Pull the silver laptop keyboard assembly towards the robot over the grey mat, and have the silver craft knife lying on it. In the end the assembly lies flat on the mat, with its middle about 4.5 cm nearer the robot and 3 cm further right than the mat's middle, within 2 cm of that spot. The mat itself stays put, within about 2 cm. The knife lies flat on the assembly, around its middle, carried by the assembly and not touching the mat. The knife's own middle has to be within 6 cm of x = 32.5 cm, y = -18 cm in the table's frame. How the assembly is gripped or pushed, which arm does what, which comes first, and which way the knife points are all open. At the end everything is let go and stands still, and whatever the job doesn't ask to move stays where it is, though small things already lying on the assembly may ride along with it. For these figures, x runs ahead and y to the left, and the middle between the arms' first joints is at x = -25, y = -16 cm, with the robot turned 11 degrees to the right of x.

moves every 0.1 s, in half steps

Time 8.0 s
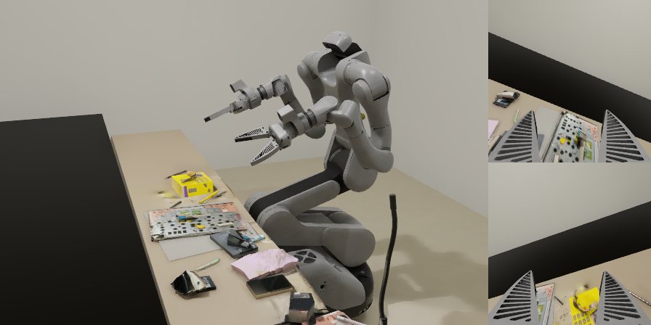C520 R462635741413535465477532592119e586659783 L500636638411536472459463583119e634657669

L487508502498502499460
L473518503497504497460
L446538504494506494460e479496439
L421554506493508491460e466494424
L407564505489512490460
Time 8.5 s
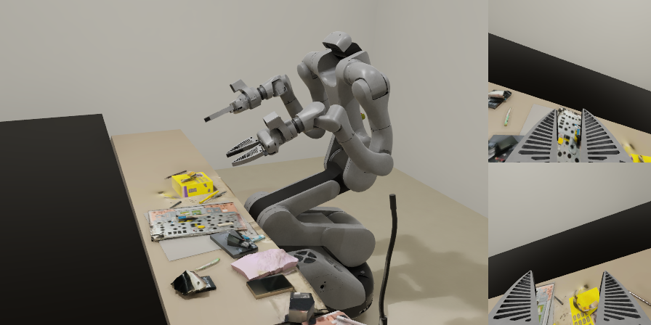C520 R462635741413535465477532592119e586659783 L487645641411540476462469587034e629656659

L399566504487512489460
L394566505487512489473
L394564505489512490495
L395564503489512490500
L393562502488512492500
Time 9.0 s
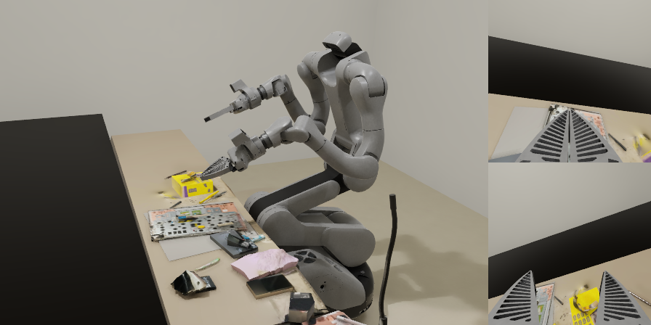C520 R462635741413535465477532592119e586659783 L460664645413547483471481594000e609653646

L392562500486512491500
L393562498487510489500
L393560498488510492500
L392556500488512492500
L393560498489512490500
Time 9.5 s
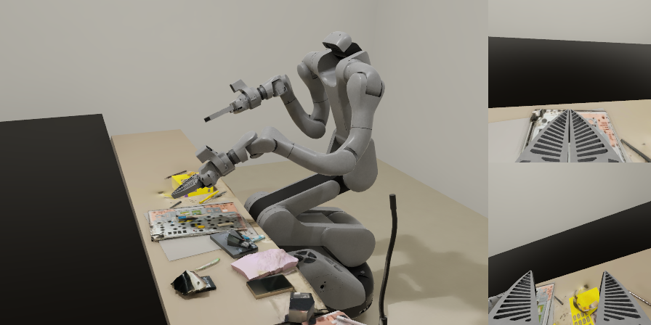C520 R462635741413535465477532592119e586659783 L434683649417554488482493598000e585644640

L389556496488512492500
L394558494494506487500
L398558489500500483500
L413548492504496482500
L431536492509494482500
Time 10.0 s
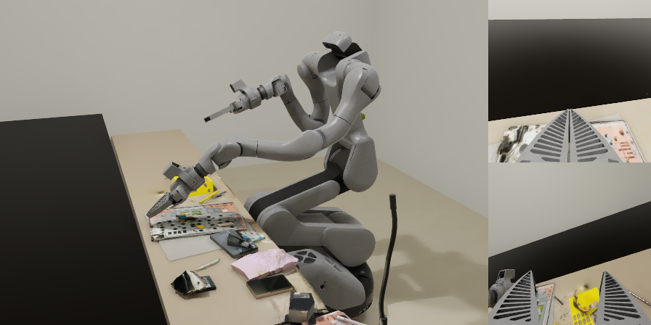C520 R462635741413535465477532592119e586659783 L412702647426567490484496599000e557627643

L452520498507496487500
L467502499502498494500
L481498500
L492494499
L496496499
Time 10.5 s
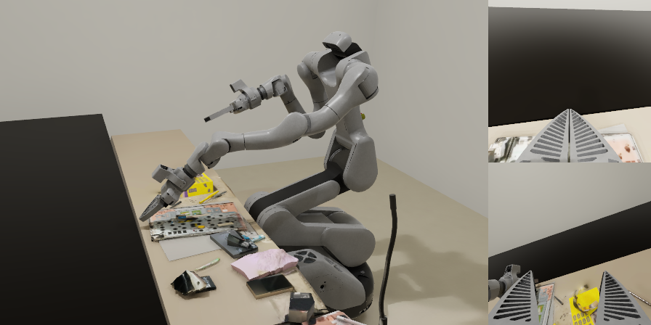C520 R462635741413535465477532592119e586659783 L406704647429570491482495598000e546614649

hold
hold
hold
hold
L502506501
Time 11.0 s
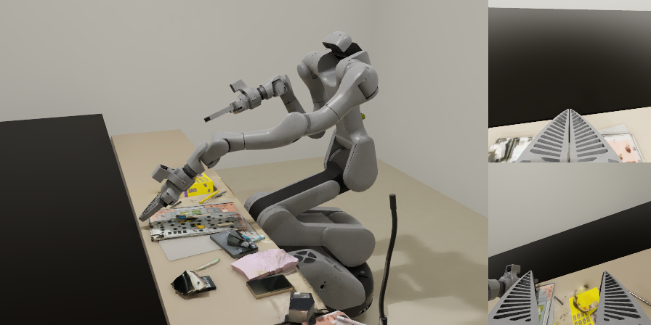C520 R462635741413535465477532592119e586659783 L406704647429570491482495598000e546614649

L504512501
L508520501
L510524501
L512522502
L515520501
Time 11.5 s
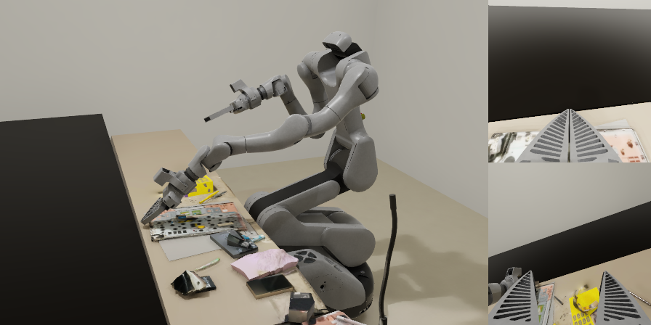C520 R462635741413535465477532592119e586659783 L407708648429570491482495598000e546615649

L516514502501500496500
L521514501503500492500
L523506502503498486500
L526504505504498482500
L533502510505498480500
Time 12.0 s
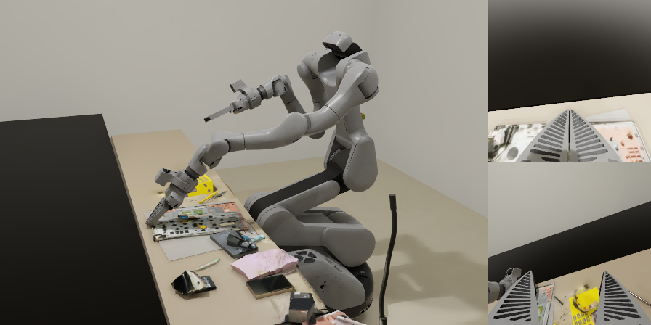C520 R462635741413535465477532592119e586659783 L413709648436576491481495598000e546614649

L539504510505498480500
L541506510504500482500
L543508511503500484500
L543510509504500489500
L542510508503500492500
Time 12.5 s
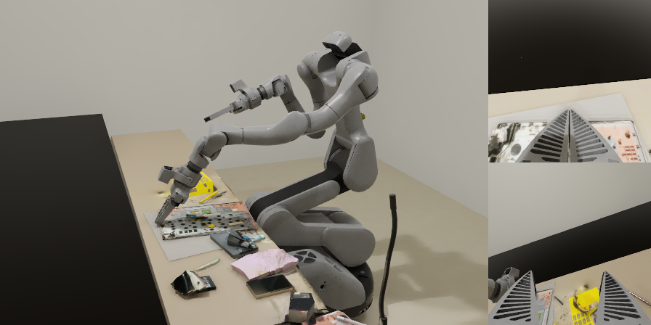C520 R462635741413535465477532592119e586659783 L421709649445583493480496598000e546613647

L534512506
L527514508
L519514507
L515514505
L513512505
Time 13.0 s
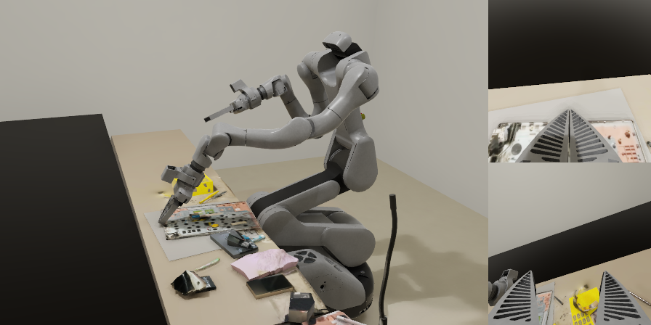C520 R462635741413535465477532592119e586659784 L423709650445583492480496598000e550618646

L513512505
L513514505
L513514505
L513512505
L513512505
R491510507503496499460 L511498504502498501500
R482522515505494498460 L511484504502494505500
R462546529513486494460e448498592 L504444501504490518500
R445566542518478492460e430488630 L503416503507486528500
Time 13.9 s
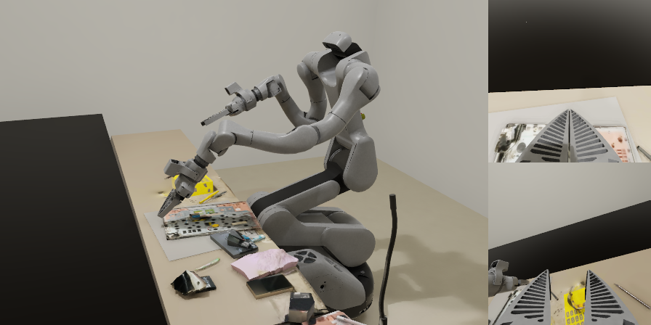C520 R457642745417540461471528591053e579658794 L423699649438578490475492596000e557627645

R428576559522476491468 L534410499507486528540
R427582561525474490491 L564414499506486525540
R426586565525472490500e438434639 L591428496503488520540
R426584565525472490500e442412645 L604440499505492517540e607568510
R426586571527474490500 L607444498505494515540e604556512
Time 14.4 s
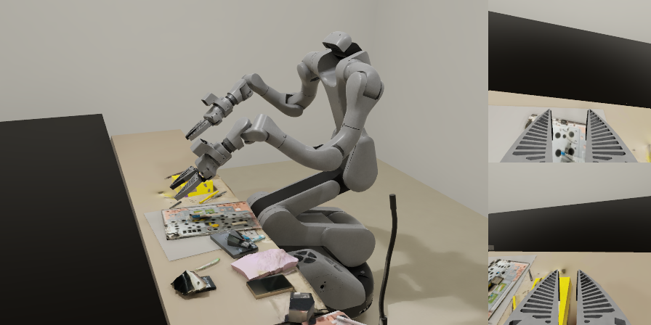C520 R438663760432555452451515586031e562645825 L440676646424563485467482592070e581647649

R426588569527474489500 L607444485502492513540
R428588566527472489500 L607442492504492514540
R423580566527472490500 L605440497505492517528
R433582557524478494500 L605438497503492516512
R440578549518482498500 L606438495504492514500
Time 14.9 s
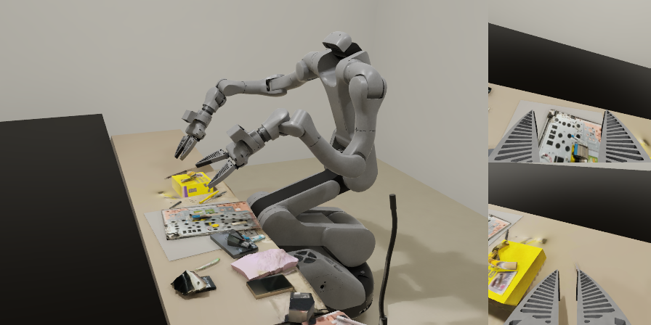C520 R426692773453573451432504573031e545627836 L466658642417551479462474589118e605656656

R460566524511486500500 L606438493504492514500
R471550511508492503500 L604438495503492516500e599506525
R485534499504494501500 L599440495503492516500e604498518
R493522495503496499500 L598440493504492514500
R492508497 L582450495504494512500
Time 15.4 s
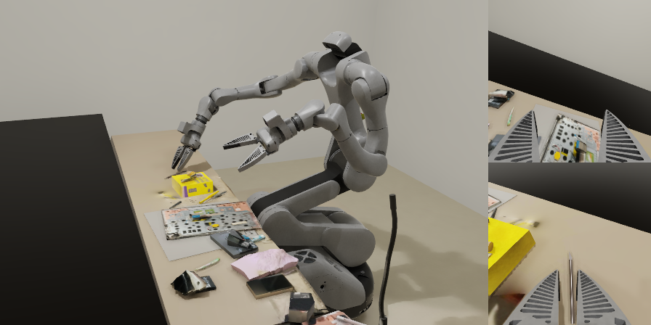C520 R422704776456577453427501569031e539628833 L491641638412540473459466585118e627657662

R494500498 L566460498503494510500e583482504
L544474503502498505500e564480487
L529486502501498503500
L514494503
L506498500e514494496
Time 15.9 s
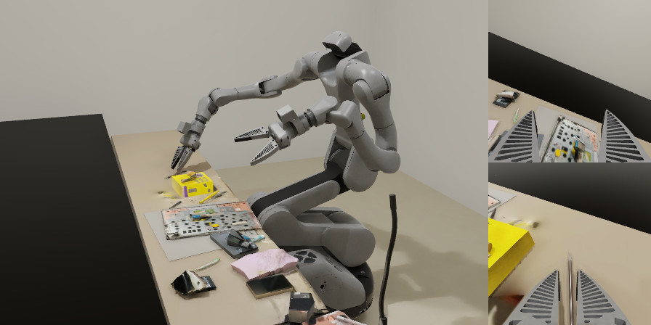C520 R421704776456577453427501569031e539628832 L499636638411536472458463583118e638655663

Le507496492
hold
hold
hold
hold
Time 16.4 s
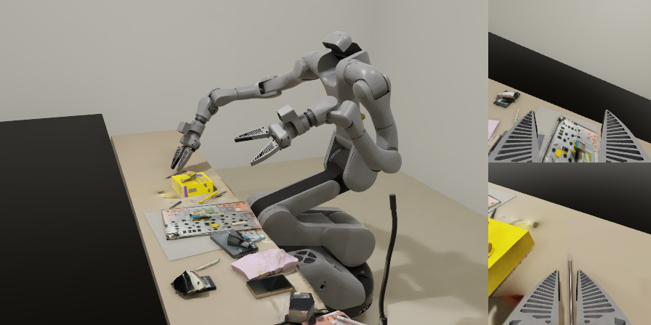C520 R421704776456577453427501568031e539628832 L499636638411536472458463583118e639654662

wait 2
R500502500
R498504499
R498506499500498500500
R496504501
R496502501
